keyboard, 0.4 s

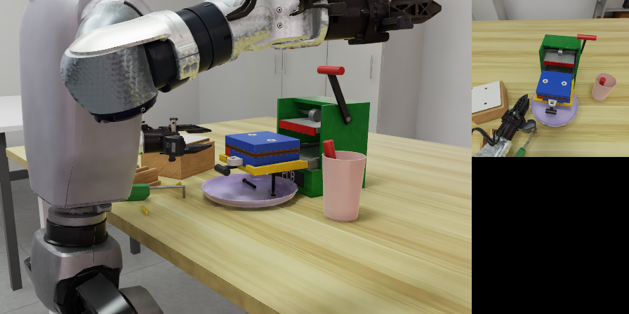R 214 -45 535, 97 -8 24, -24 1 97, 0. L -63 181 964, 95 0 30, 0 -100 -1, 27. Camera 291, 0 22 97, 100 0 0

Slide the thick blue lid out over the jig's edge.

L> d4 f1 w2
